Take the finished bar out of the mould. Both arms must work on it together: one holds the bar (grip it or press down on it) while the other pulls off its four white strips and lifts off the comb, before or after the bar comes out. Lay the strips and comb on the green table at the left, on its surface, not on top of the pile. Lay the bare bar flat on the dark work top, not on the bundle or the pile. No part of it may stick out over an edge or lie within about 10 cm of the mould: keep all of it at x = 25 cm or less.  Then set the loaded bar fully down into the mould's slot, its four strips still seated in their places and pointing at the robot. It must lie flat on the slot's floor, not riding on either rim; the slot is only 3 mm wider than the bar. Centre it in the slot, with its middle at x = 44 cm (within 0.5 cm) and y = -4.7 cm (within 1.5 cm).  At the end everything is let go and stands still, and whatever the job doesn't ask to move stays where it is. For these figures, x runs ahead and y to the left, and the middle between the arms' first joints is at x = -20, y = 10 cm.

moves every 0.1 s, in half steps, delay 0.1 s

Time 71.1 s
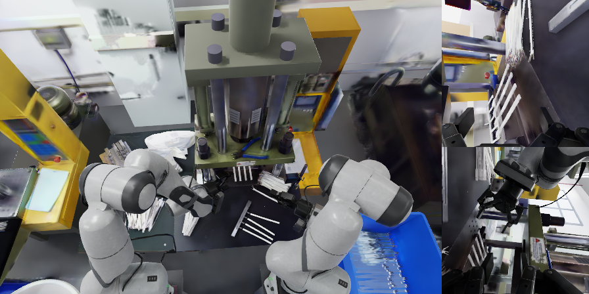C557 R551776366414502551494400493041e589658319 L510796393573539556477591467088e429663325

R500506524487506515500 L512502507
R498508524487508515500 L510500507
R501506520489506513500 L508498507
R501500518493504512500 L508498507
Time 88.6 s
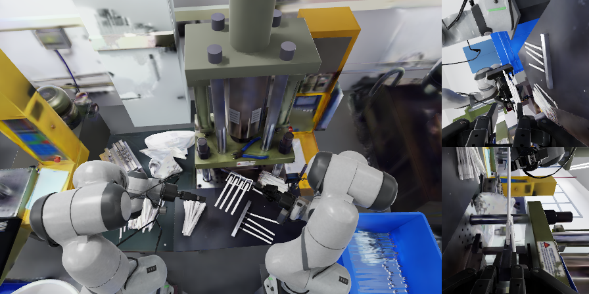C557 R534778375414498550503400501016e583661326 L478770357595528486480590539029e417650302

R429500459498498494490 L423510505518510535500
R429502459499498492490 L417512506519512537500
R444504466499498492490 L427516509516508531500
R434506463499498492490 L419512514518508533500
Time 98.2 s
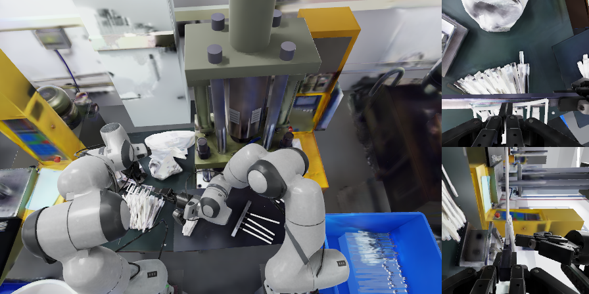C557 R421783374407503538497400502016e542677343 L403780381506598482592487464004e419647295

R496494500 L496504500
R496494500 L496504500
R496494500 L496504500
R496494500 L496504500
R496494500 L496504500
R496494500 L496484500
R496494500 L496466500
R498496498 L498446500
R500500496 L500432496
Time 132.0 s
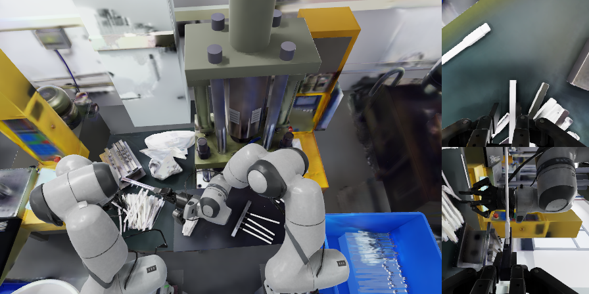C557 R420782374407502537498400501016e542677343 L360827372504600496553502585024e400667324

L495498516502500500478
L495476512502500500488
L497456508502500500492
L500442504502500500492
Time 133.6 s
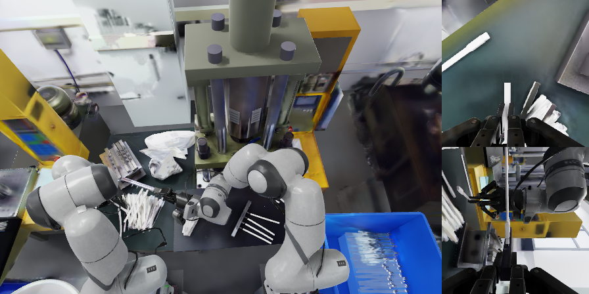C557 R420782374407502537498400501016e542677343 L359820374505600497554500584008e401663320

L498504502
L498504502
L498504502
L498504502
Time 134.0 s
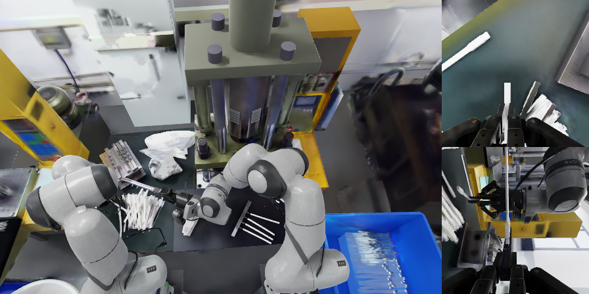C557 R420782374407502537498400501016e542677343 L359820374505600497553500585008e401663320

L498504502
L498504502
L498504502
L498504502
L498504502
L498504502
L498504502
L498504502
L498502502
L498502504
L498500504
L498500504
L490500503502510502492
L482500501504522504492
L472500498508536507492
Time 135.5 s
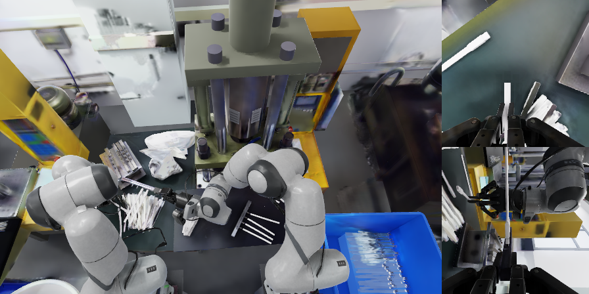C557 R420782374407502537498400501016e542677343 L359820374504600497555500584008e401663320

L464500495510546507492
L461500491512552507492
L463500489512554507492
L467498490512556507492
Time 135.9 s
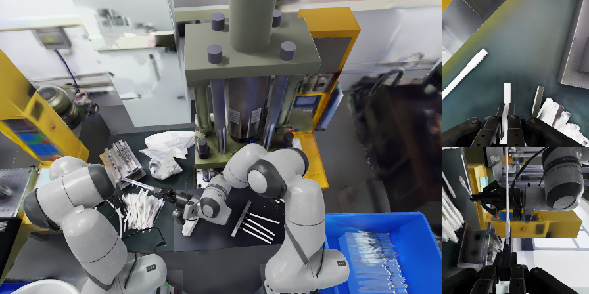C557 R420782374407502537498400501016e542677343 L353820374500600500571500571008e399664320

L471498490512556507492
L473498490512556505492
L473498490512556505492
L471500488512556507492
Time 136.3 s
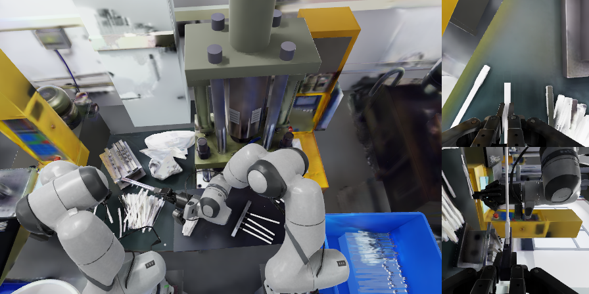C557 R420782374407502537498400501016e542677343 L348820374498600505587500549008e394664317

L471504488514556507492
L475524488514556507492
L479544488512556507492
L485548489510546505492
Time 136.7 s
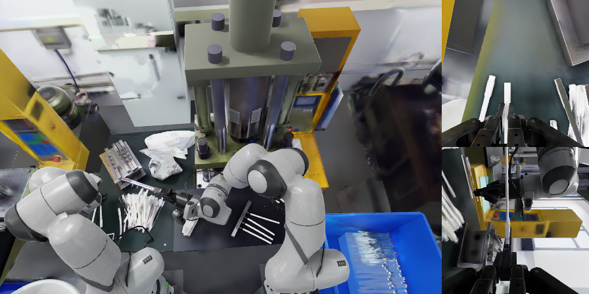C557 R420782374407502537498400501016e542677343 L342821373496599511597501525008e388665314

L492548493508536505492
L498530500506524502492
L500514506506514502492
L501502510504508500514
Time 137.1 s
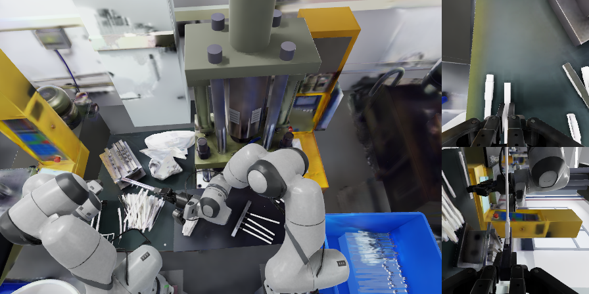C557 R420782374407502537498400501016e542677343 L341828370496599513600502509008e381669314

L499496510504506500509
L502464504502508500509
L502436500498512500500
L513394491494516500500
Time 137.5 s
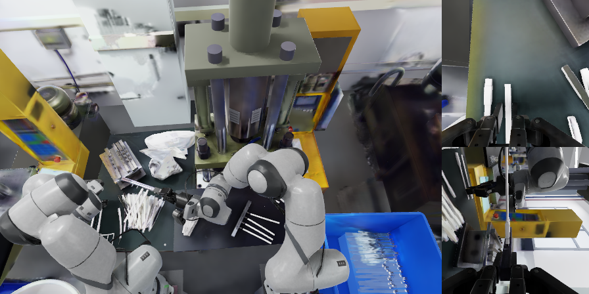C557 R420782374407502537498400501016e542677343 L340828372496599514600503506017e381669313

L523358484488518499500
L556342476486522501500
L587342466484524501500
L583386462488516501500
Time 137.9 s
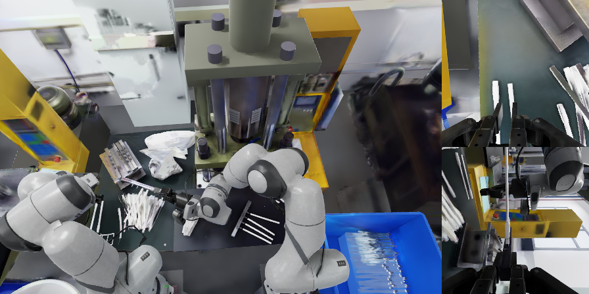C557 R420782374407502537498400501016e542677343 L341812373497599511600503497017e389661307

L603404455486514501500
L614414452484516501500
L630412451482518501500
L640402454484520501500
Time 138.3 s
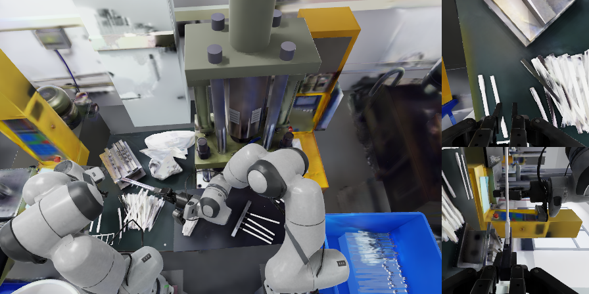C557 R420782374407502537498400501016e542677343 L354799370498600504599503487017e402651298

L644396454484520503500
L642394450484520503500
L632414449486518505500
L618434450488514503500
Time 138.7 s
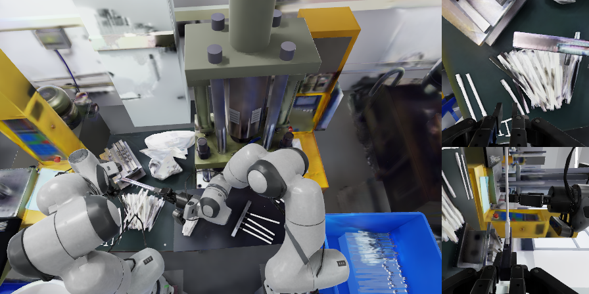C557 R420782374407502537498400501016e542677343 L373786368498600496597501475017e416646288

L604456453490512503500
L581474460492508501500
L571484465494506500500
L562492468496504498500
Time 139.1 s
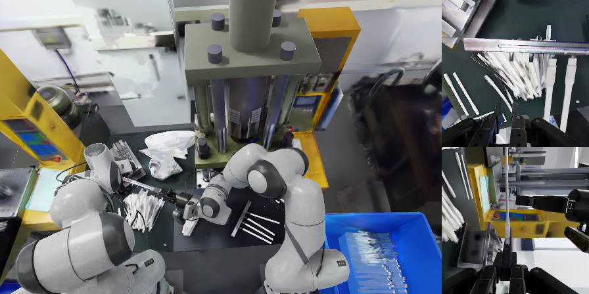C557 R420782374407502537498400501016e542677343 L386779364495599491594502467017e425644279

L558494472496502498500
L552494474496502498500
L548494475
L542494477
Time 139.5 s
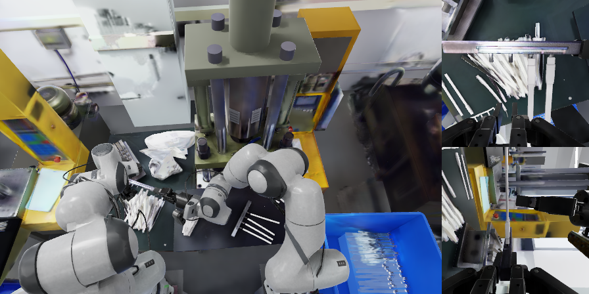C557 R420782374407502537498400501016e542677343 L392779362495599489593501464017e427644277

L540494479498500498500
L538494479
L538492479498500500500
L536492478
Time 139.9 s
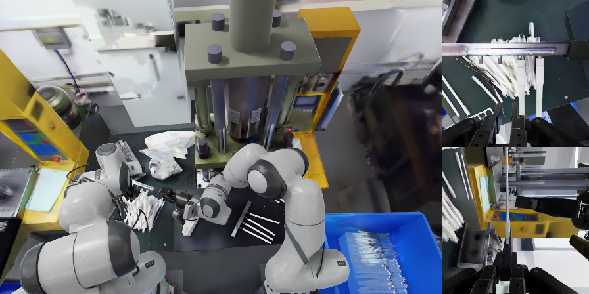C557 R420782374407502537498400501016e542677343 L396779362494599488593501463017e428644276

L529492480
L523494482
L519494481
L517494481
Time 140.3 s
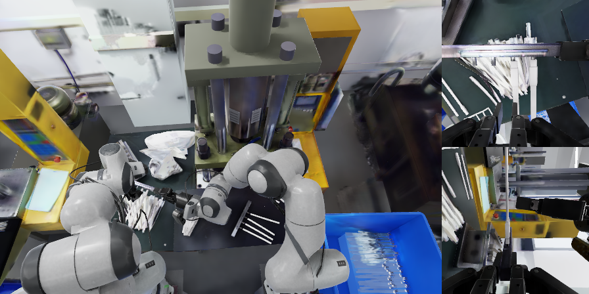C557 R420782374407502537498400501016e542677343 L397779361494599488593501462017e429644275

L517494483
L517494483
L515494485
L511494489
L506496494
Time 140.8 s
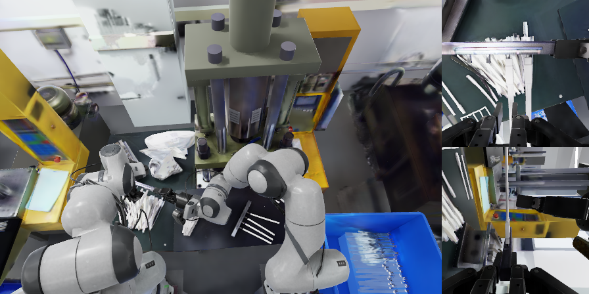C557 R420782374407502537498400501016e542677343 L399779360495599487593500463017e430644274

hold
hold
hold
L500504502
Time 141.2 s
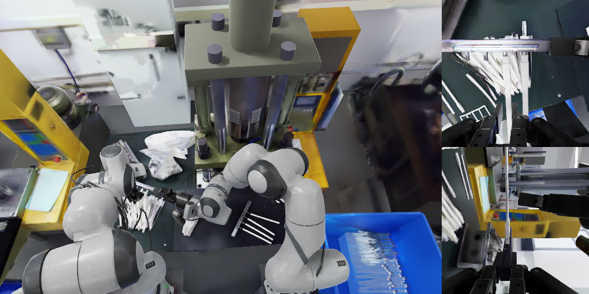C557 R420782374407502537498400501016e542677343 L400778359494599488593501464017e431644272

L500504502
L500504502
L500504502
L500504502
L500504502
L500504502
L500502502
L500502504
L498500504
L498500504
L498498506
L498498506
L495520510
L493540512500496500500
L493546510
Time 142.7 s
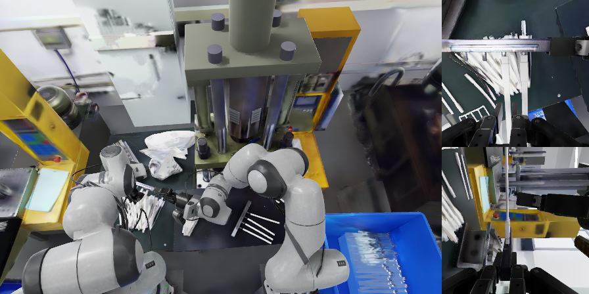C557 R420782374407502537498400501016e542677343 L400779359495599487593500464017e430644273

L493546508
L490532503
L488518503
L490506501500502502483
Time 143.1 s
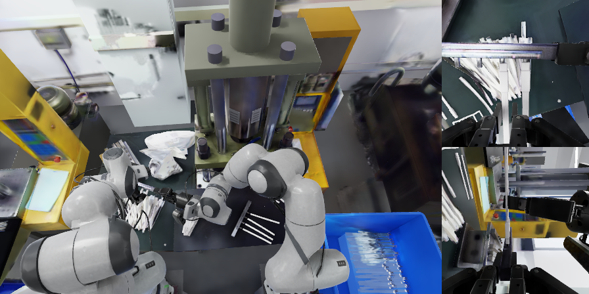C557 R421783374407502537498400502016e542677343 L401785360497599487594499466017e427644278

L492502501500502504483
L490500497500502504486
L488500493500502504491
L483500479500502504491
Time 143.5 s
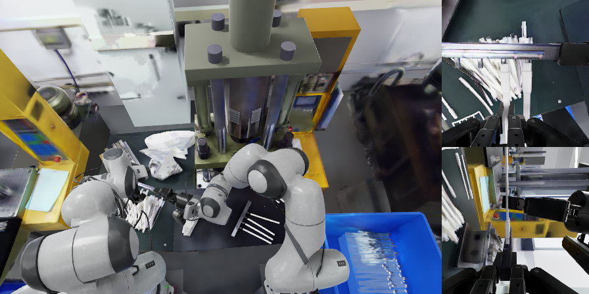C557 R421782374407502537498400501016e542677343 L400785360497599487594499466008e427644279

L478500464500502504491
L470500440
L462500417
L437510429502496504492
R502500506 L415522450502490504492
R502502506 L413524476502490504491
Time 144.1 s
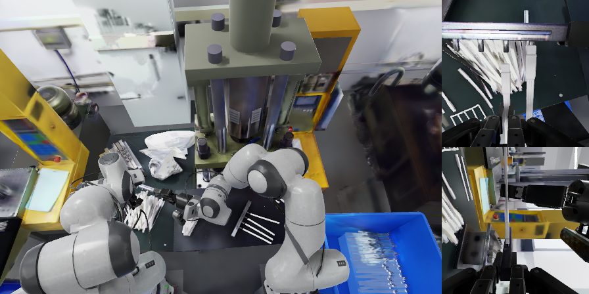C557 R420782373407502537499400501016e542677343 L396786354497599486595499468008e427644276

R500502504 L410530498502490502491
L409536512502488502492
L404542521500486502492
L422536521500488502492
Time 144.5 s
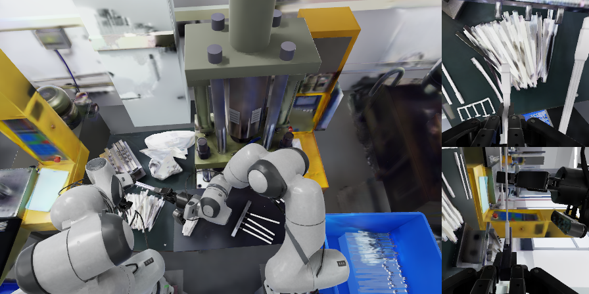C557 R421782374407502537499400501016e542677343 L384789352496599487597500476008e423644280

R498504498 L420538522498488502491
R498504498 L418540524500486502491
R498504498 L408540528500484502491
L422534523500486502492
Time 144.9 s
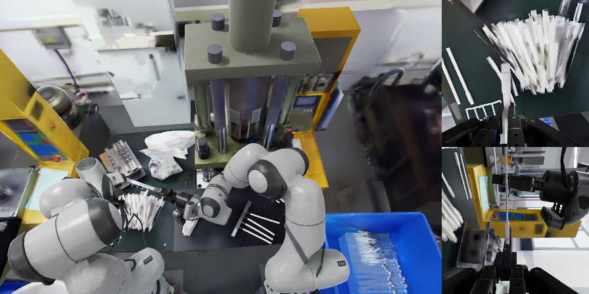C557 R421782374407502537499400501016e542677343 L374794355497599487599500483008e415646288

L418540522500486502492
L416544524500486502492
L410548526500484504491
L424540521500488502492
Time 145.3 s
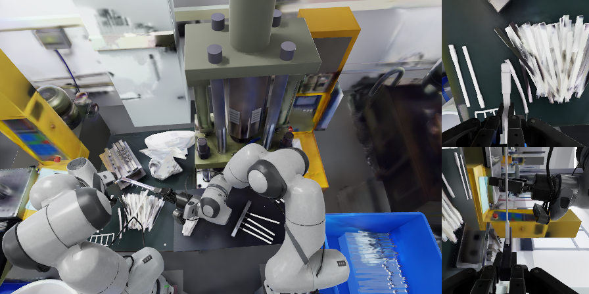C557 R421782374407502537499400501016e542677343 L363799358499599486600500491008e407649296

L432554521500488502492
R502504502 L438566524500488502492
R502504502 L438578528500488504492
R502504502 L450566523500492504492
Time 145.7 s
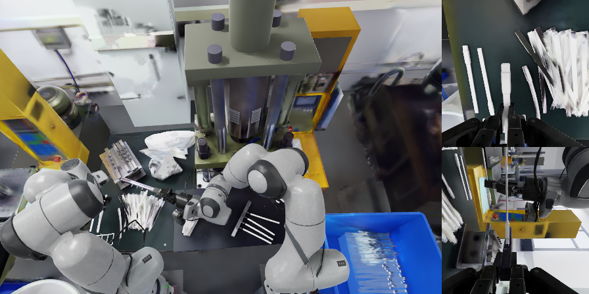C557 R420782374407502537499400501016e542677343 L355806361500599486600500499008e399654303

R502504502 L458576523500494504492
L466582524500494504492
L470590526500494504492
L477574520
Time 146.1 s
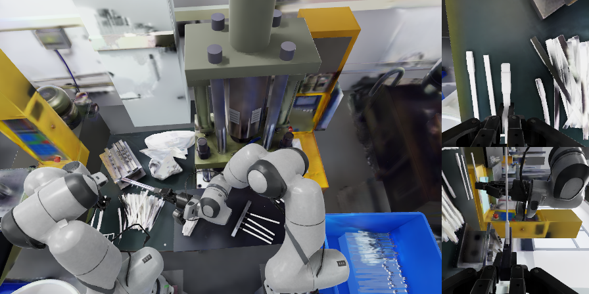C557 R421782374407502537498400501016e542677343 L350817364500599486600500504008e391661310

L479566521
L479556519
L481536515
L483520509
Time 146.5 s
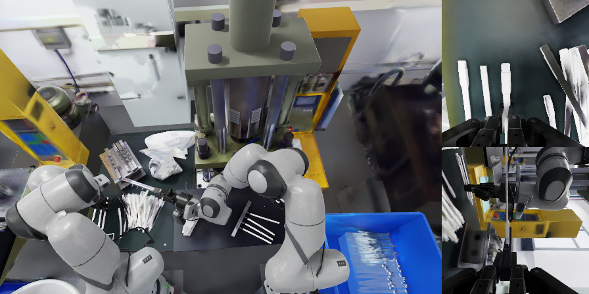C557 R421783374407502537498400502016e542677343 L349827366501599486600500506008e387667316

L486508505500500504514
L486498503500500504509
L490466501500504504509
L492436497500508504500
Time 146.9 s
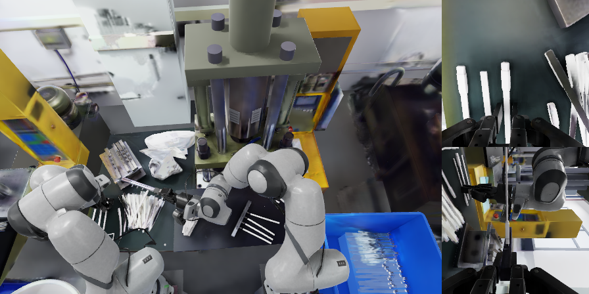C557 R421783374407502537498400502016e542677343 L348829367501599486600500507017e386669318

L505394492500514504500
L517356485498520502500
L554342476498524500500
L556376470498518500500
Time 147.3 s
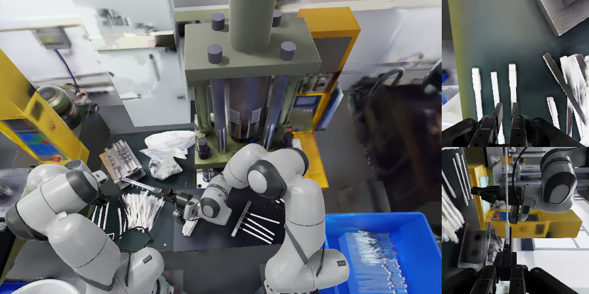C557 R421783374407502537498400502016e542677343 L347819369499599487600502502017e389664314

L581384462498518498500
L601398455498520498500
L624400452498524496500
L638394453498524496500
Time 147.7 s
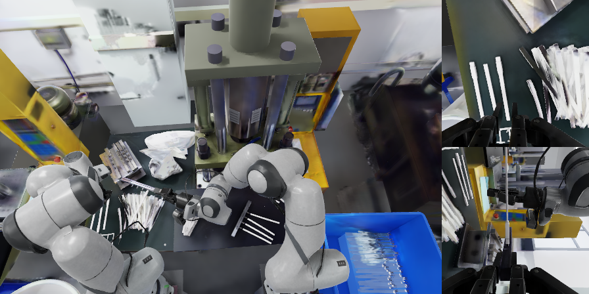C557 R421783374407502537498400502016e542677343 L356803368497599486600502494017e400654304

L605418457500518498500
L601414455500518500500
L604414451500520500500
L618408450500522498500
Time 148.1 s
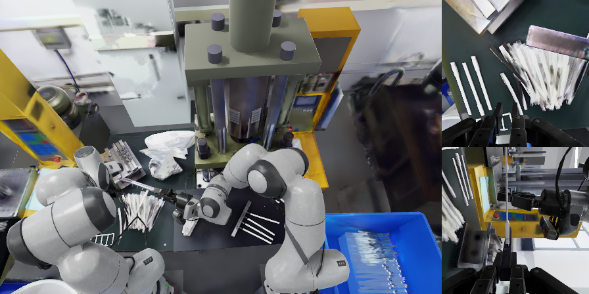C557 R421783374407502537498400501016e542677343 L371792366497599486599501486017e412648294

L622420452500522498500
L615434454500522500500
L600452453500520500500
L575470457500516500500
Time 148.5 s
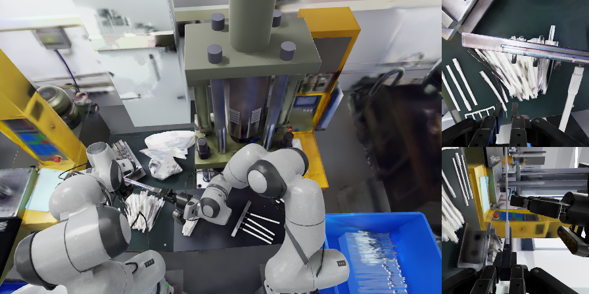C557 R421783374407502537498400501016e542677343 L388782364497599487597500477017e422645283

L561482462500512500500
L551488465500510500500
L544492469500508498500
L540494471500508498500
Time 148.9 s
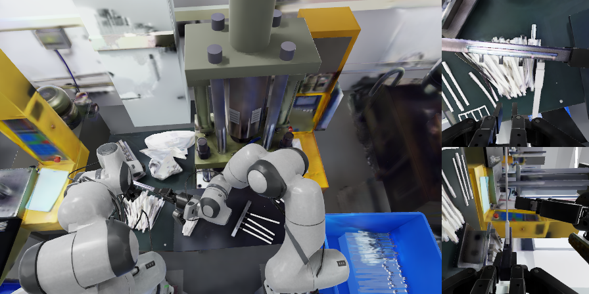C557 R421783374407502537498400501016e542678343 L397780361496599487596501472017e427644276

L534494472500508500500
L530492474500506500500
L528492476500506500500
L526492476
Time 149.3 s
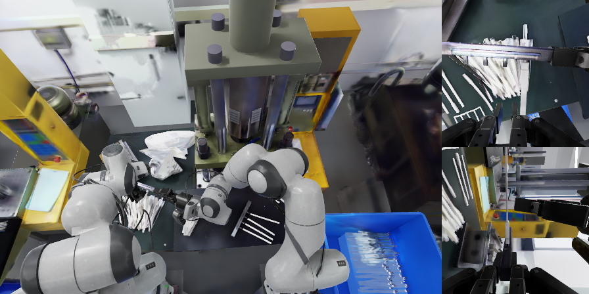C557 R421783374407502537498400501016e542678343 L402780360496599487595500469017e429644274

L526492476
L524494476498504500500
L518494477
L512494479
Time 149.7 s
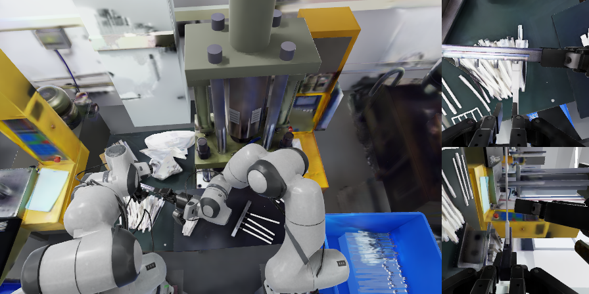C557 R421783374407502537498400501016e542678343 L404780360496599487595500468017e430644273

L507494480
L507494480
L505494482
L503494488
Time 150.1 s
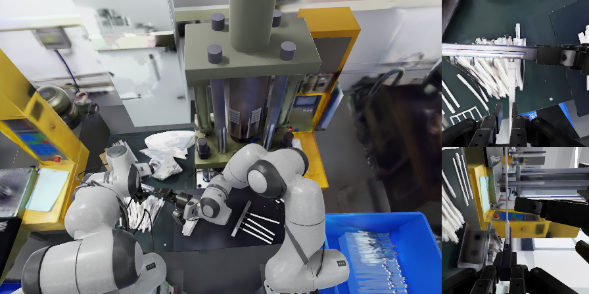C557 R421783374407502537498400501016e542678343 L405779358496599486595500468017e430644272

L501496492
hold
hold
hold
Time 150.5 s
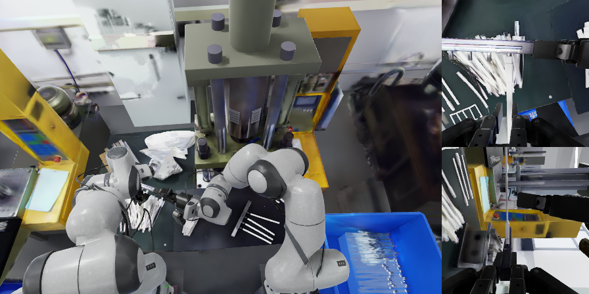C557 R421783374407502537498400501016e542678343 L406779357495599487595500467017e432644270

L500502504
L500502504
L502520504
L502540504
L502546506
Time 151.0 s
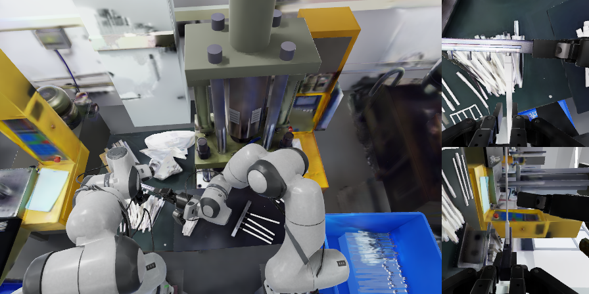C557 R421783374407502537498400501016e542678343 L406779356495599487594500467017e431644270

L501546508
L499536510
L497524512
L493516512502500502483
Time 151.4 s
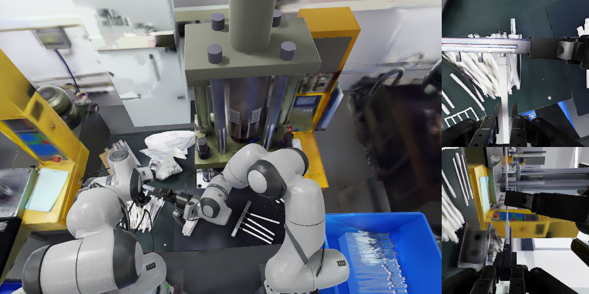C557 R421783374407502537498400501016e542678343 L407783356496599486594498466017e430644273

L493510512504500502483
L488510499504500502486
L489510483502500502492
R498496498 L479508456500500502492
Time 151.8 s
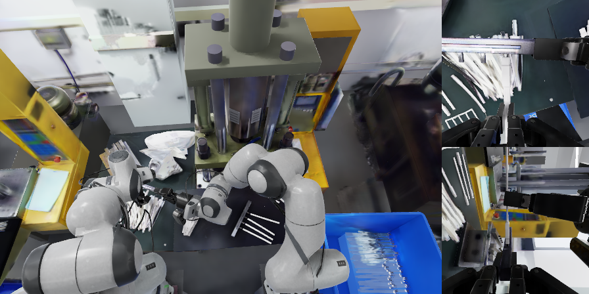C557 R421783374407503537498400502016e542678343 L406784356496599487594499466008e430644274

R498494500 L469504430500500502492
R498492504 L444512442500494502492
R501490508 L423522461500490502492
R503490510 L415526484502488502492
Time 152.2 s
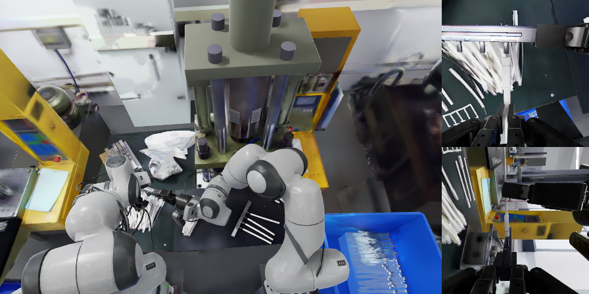C557 R420783373407503537498400502016e541678343 L403786351496599486595499468008e430644272

R506494504 L409530506502486500492
R508498499 L408536520500484500492
R506500494 L406542530500482500492
R505500492 L422536531498486500492
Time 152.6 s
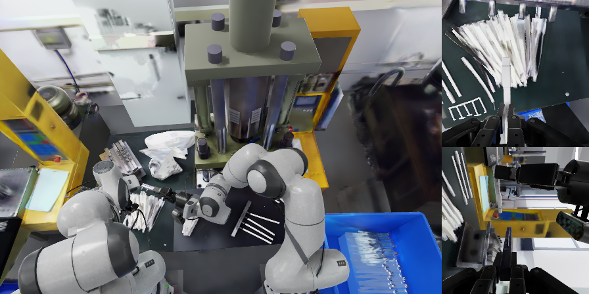C557 R420783375407502538498400501016e542678343 L391789350496599487597501475008e427644276

R505500492 L420538532498484498492
R505500492 L415540534498482498492
R504498494 L405542537498480500492
R504496496 L418536530498484500492
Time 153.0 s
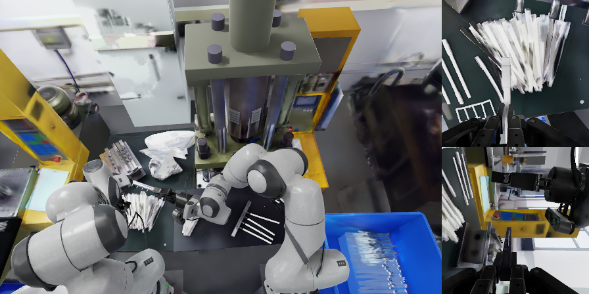C557 R420783374407502537498400501016e542678343 L381794353498599487598500482008e419645285

R502496498 L418542532498482500492
R502496500 L416546532498482502492
R500496500 L407550536498480502492
L420542528498484502492
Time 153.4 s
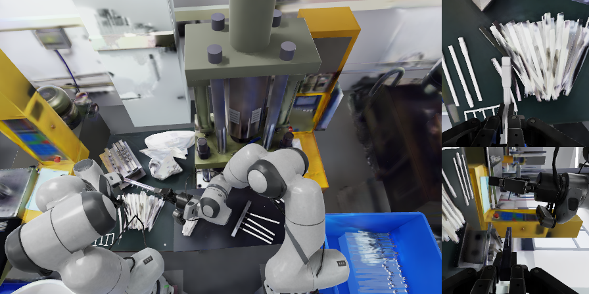C557 R421783374407502537498400501016e542678343 L371799356499599487599499490008e410648293

L426556531498484502492
L432570531500484502492
L433582535500484502492
L444572528498488502492
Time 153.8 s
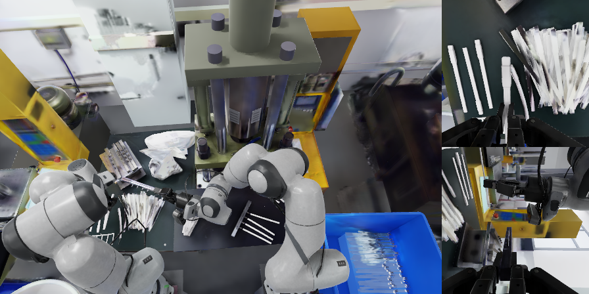C557 R421782374407502537498400501016e542677343 L362805360500599487600499497008e402652301

L452580527498490502492
L460586529498490502492
L464596532500490502492
L468580526498492502492
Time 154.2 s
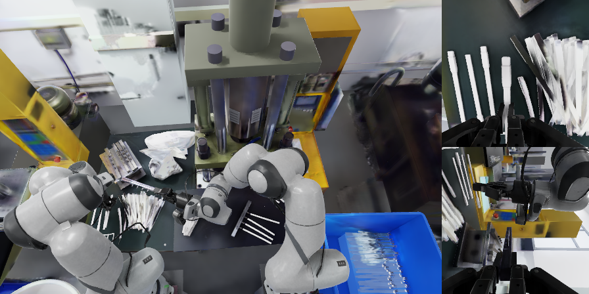C557 R421782374407502537498400501016e542677343 L358816363502599487600499502008e395659309

L470574522498494504492
L472564522498494504492
L475544518498496504492
L477528512
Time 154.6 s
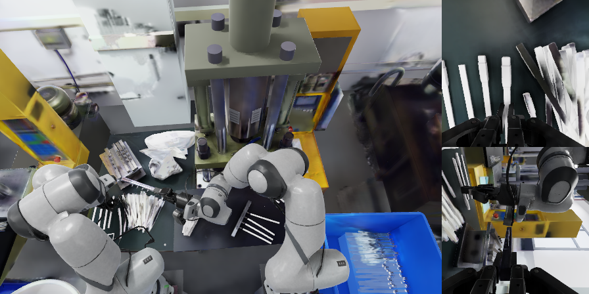C557 R421782374407502537498400501016e542677343 L357826366503599487600498505008e389665316

L477514508500498506514
L480506505500498506509
L484472501500490506509
L490444499500480506500
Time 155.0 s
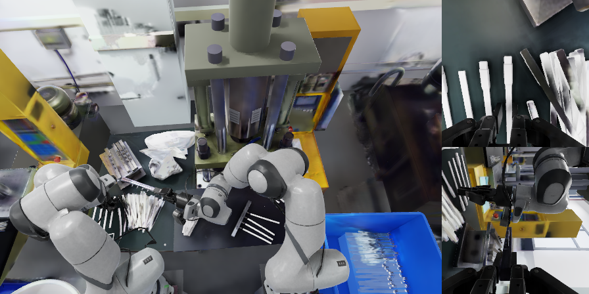C557 R421782374407502537498400501016e542677343 L355828367502599487600499506017e388667318

L500402498502468504500
L513364493502458504500
L537350493504452502500
L561350490504448502500
